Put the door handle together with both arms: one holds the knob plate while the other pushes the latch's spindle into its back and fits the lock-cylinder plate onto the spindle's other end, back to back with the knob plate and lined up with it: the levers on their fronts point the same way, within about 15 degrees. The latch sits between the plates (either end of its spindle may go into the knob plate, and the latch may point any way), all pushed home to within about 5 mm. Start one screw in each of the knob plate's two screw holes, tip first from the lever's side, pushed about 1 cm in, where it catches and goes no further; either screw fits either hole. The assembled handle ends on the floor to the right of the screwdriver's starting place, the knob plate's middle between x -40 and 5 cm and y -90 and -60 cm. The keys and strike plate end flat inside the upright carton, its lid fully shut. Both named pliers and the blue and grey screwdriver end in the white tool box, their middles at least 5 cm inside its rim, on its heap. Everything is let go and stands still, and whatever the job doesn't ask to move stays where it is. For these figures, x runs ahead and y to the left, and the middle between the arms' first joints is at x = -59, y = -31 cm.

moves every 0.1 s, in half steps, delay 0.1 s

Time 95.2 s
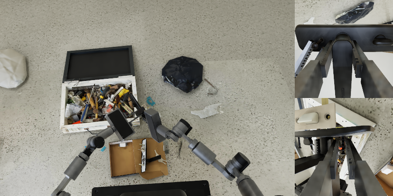C563 R485817380454568557527572436010e583771301 L482815387570531565442470576022e402779271

R513486485500502500536
R507492493500502500525
R502498498500500500512
hold
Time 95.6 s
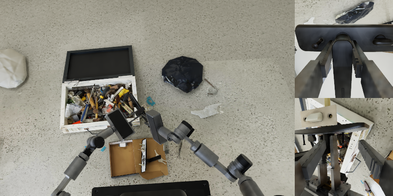C563 R487814377454567558526573436045e585772300 L482815387570531565442470576022e402779271

hold
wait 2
R500506494498500502500e504502498
R502524480490498503500e508504495
R505546460480498504500e513508491
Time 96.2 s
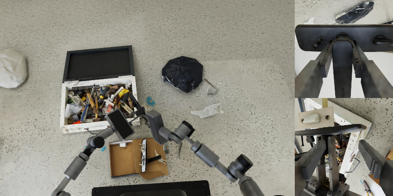C563 R488815376453568556526571435045e586773299 L482815387570531565442470576022e402779271

R507560442471498508500e519512486
R508568428463498511500e524514482
R509568416459500515500e528516478
R512564409454502518500e532516475
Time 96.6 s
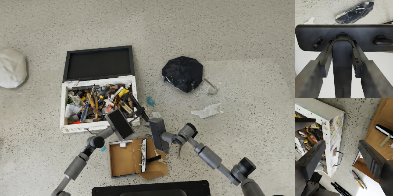C563 R489828362447576538522555420045e590775296 L482815387570531565442470576022e402779271

R512554409454502520500e534516473
R511542411454504522500e535514471
R513530419456506522500e533514471
R514520431458510523500e532512473
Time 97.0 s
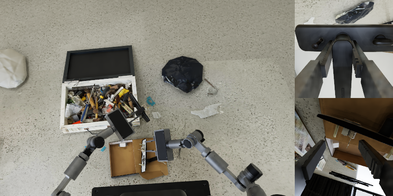C563 R491839343436576512514527405045e597778290 L482815387570531565442470576022e402779271

R513510443462510523500e530510474
R514504457468510519500e526508476
R513500469473510516500e520506480
R510498479481508512500e515504485
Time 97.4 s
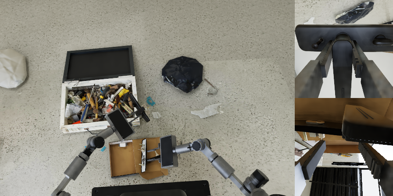C563 R494841331425566499504502400045e603780285 L482815387570531565442470576022e402779271

R505498488489504507500e511502491
R502500496e502500498
hold
hold
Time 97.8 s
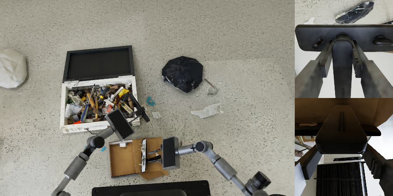C563 R495840329422562496501495400045e605781283 L482815387570531565442470576022e402779271

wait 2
R500510498
R500520496500500498500
R500522496
R500522496498500498500
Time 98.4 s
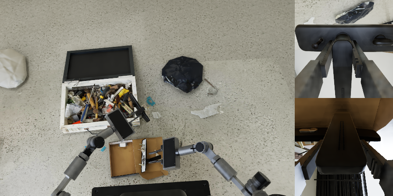C563 R495843329422563496501495400045e604781283 L482815387570531565442470576022e402779271

R500524496
R498522498
R500522498
R500522498
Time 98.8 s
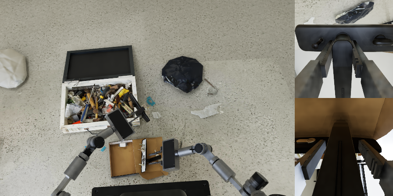C563 R495848329423564496501495400045e602781282 L482815387570531565442470576022e402779271

R500522500
R500520500
R498510500
R498506500
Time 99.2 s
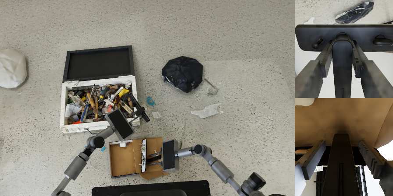C563 R496853329423564496501494400045e600782282 L482815387570531565442470576022e402779271

R500508500
R500506500500500498460
R500502500500500498460
R500500500500500500465
